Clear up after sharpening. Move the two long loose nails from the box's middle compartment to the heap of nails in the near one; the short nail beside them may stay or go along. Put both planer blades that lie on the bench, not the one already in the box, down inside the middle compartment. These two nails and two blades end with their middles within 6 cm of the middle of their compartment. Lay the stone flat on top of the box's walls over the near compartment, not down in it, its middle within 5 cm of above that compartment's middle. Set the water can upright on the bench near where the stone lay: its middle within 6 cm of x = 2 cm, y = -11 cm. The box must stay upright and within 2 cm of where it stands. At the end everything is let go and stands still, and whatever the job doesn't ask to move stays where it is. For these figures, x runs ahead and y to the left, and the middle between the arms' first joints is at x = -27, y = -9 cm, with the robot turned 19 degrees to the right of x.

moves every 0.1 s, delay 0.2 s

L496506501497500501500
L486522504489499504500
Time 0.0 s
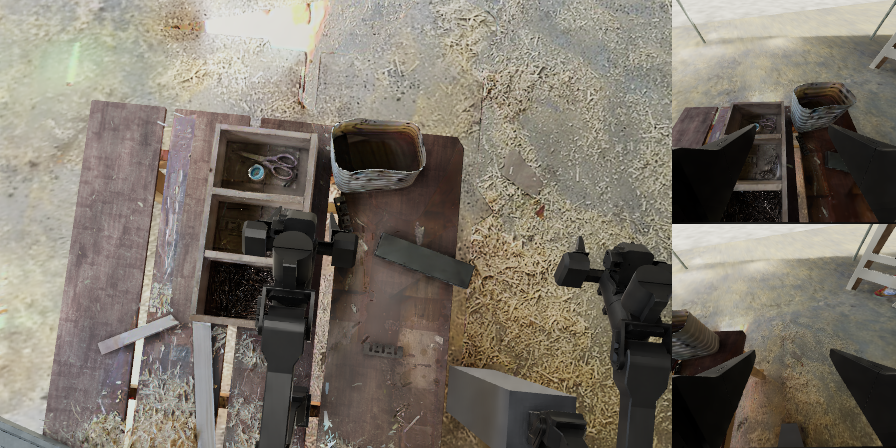C582 R617799287509564577599500489086 L487798299508564577599502488083

L472542505479497507500
L460557502470497509500
L454563494465498507500
L455560486464499503500
L460552481467499499500
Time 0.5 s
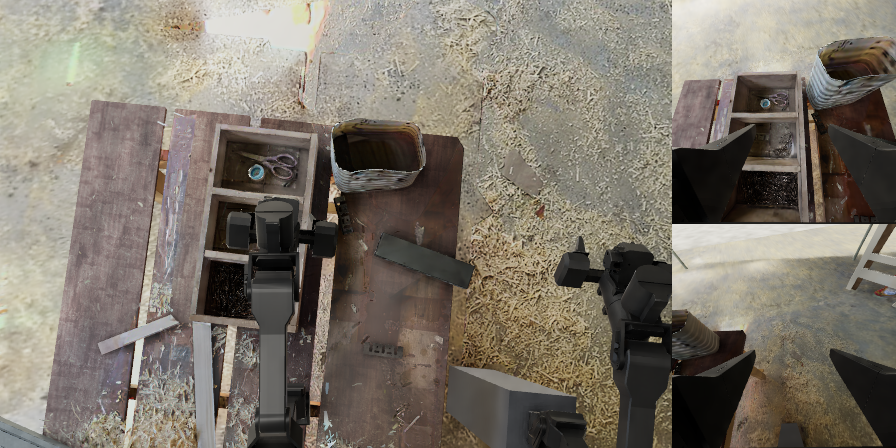C582 R617799287509564577599500489086 L475816299499585552599507490083

L469539481474499497500
L481523487484500497500
L493508495493500499500
hold
hold
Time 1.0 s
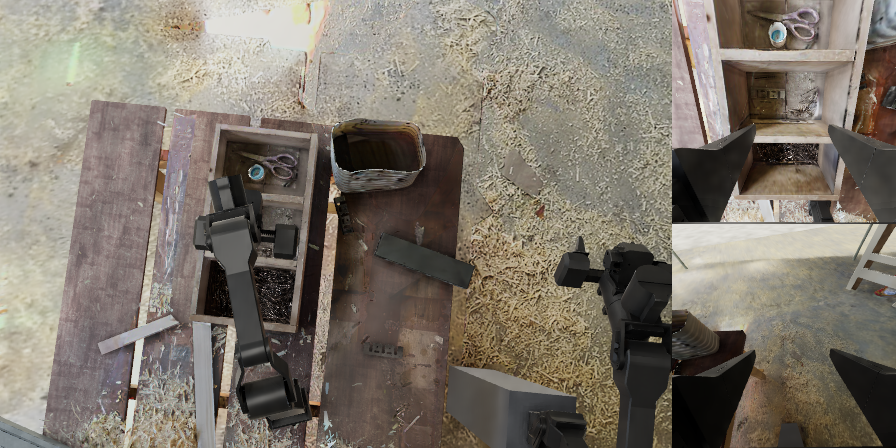C582 R617799287509564577599500489086 L460835291500600510599501489083

hold
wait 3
L502505501501502498491
L506510503501503496491
L508513504501504495500
L507512503500503495500
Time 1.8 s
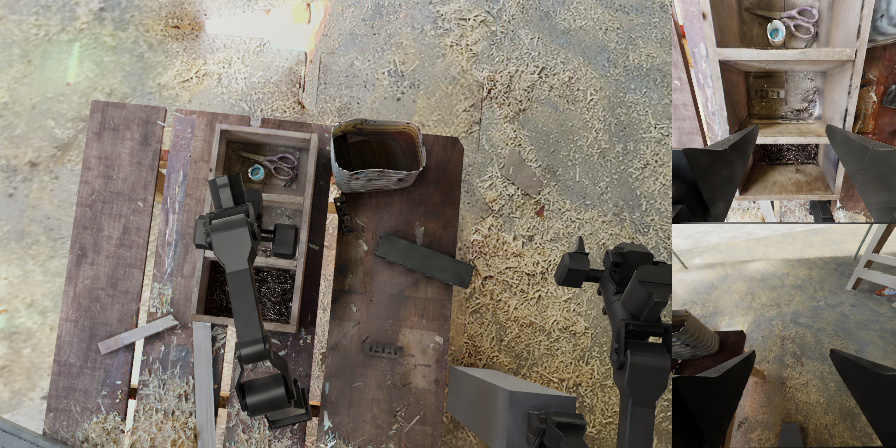C582 R617799287509564577599500489086 L460837292502600510599499488074

L507512503500503495482
L507512503500504495482
L508513503500504496491
L508513503500504496509
L508513504501503495500
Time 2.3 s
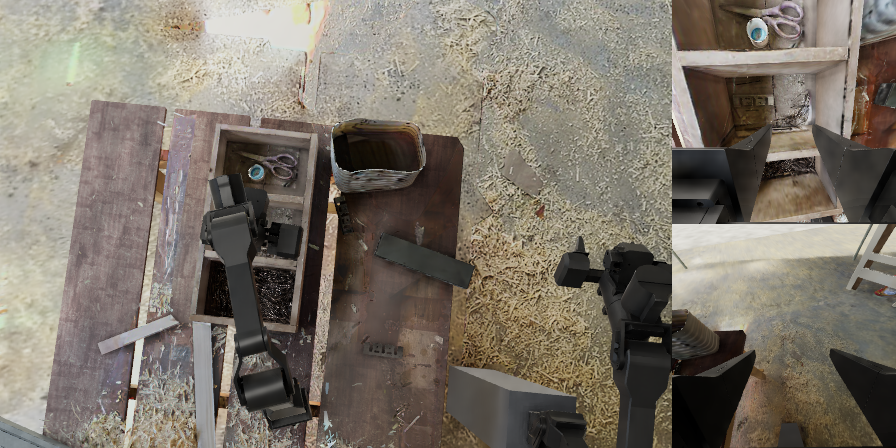C582 R617799287509564577599500489086 L464843293511599510598491482051

L508512504501503495500
L507513503500504495481
L507513503500504495481
L506511503501503496492
L506510503500503496509
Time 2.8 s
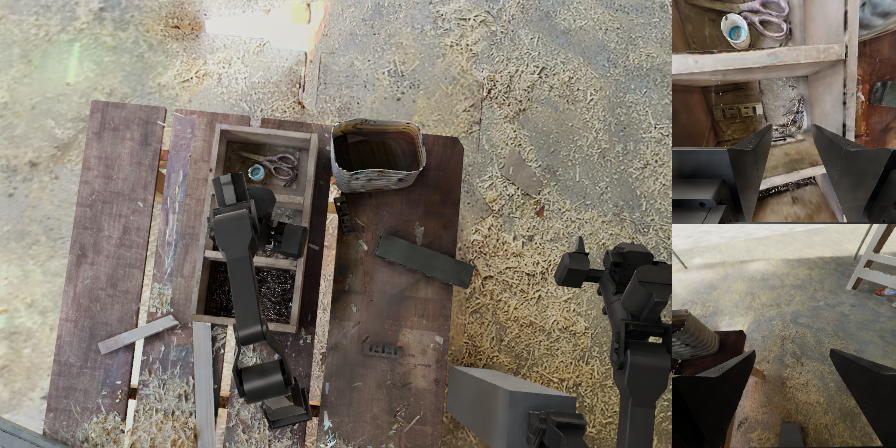C582 R617799287509564577599500489086 L468849295520598509596483476036

L505509502500502497500
L505508502500502497500
L504508501500502498500
L504507501500502498500
L503506502500502498500
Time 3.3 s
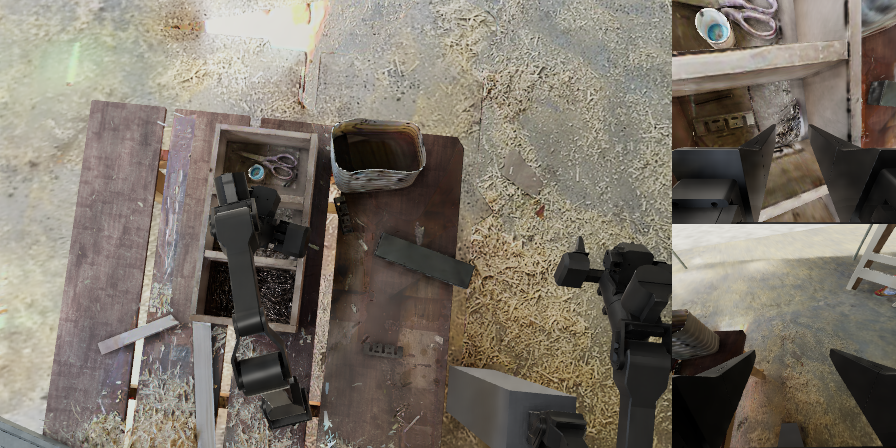C582 R617799287509564577599500489086 L470853296526596509593478472036

L503506501500501498488
L503504501500501498488
L503504501500501498500
L503504501500501498505
L502504501
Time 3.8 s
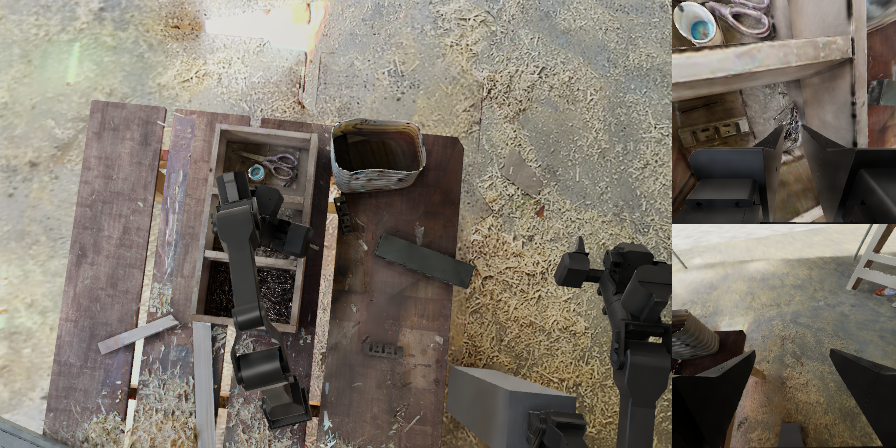C582 R617799287509564577599500489086 L472856297529595508592474470021

L502504501501501498500
L502504501
L503505501500502498500
L503505501
L502504501500501499500
